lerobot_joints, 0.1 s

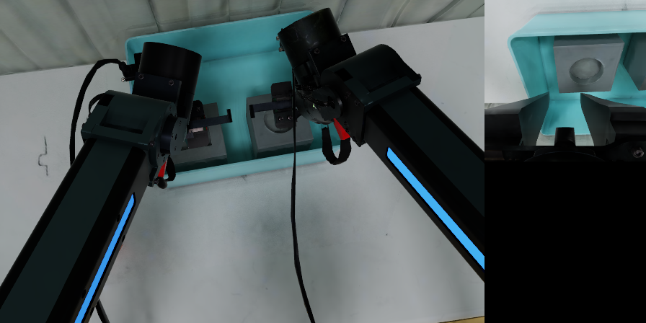R joints 18 135 118 -50 7 17, 522 -84 138, 36 2 -93, -3 100 1, 38. L joints -21 130 108 -47 -10 -21, 504 117 140, 37 5 -93, -8 100 2, 34. Camera 264 38 760, 28 -3 -96, -11 -99 0
{"right_j1.pos": 18.3, "right_j2.pos": 135.1, "right_j3.pos": 118.3, "right_j4.pos": -50.2, "right_j5.pos": 6.9, "right_j6.pos": 17.4, "right_grip.pos": 44, "left_j1.pos": -20.5, "left_j2.pos": 129.9, "left_j3.pos": 107.8, "left_j4.pos": -47.1, "left_j5.pos": -10.1, "left_j6.pos": -21.3, "left_grip.pos": 40}

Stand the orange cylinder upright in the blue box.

{"right_j1.pos": 18.5, "right_j2.pos": 134.5, "right_j3.pos": 117.9, "right_j4.pos": -51.4, "right_j5.pos": 8.3, "right_j6.pos": 17.6, "right_grip.pos": 44, "left_j1.pos": -20.6, "left_j2.pos": 129.6, "left_j3.pos": 108.3, "left_j4.pos": -48.3, "left_j5.pos": -8.8, "left_j6.pos": -21.5, "left_grip.pos": 40}
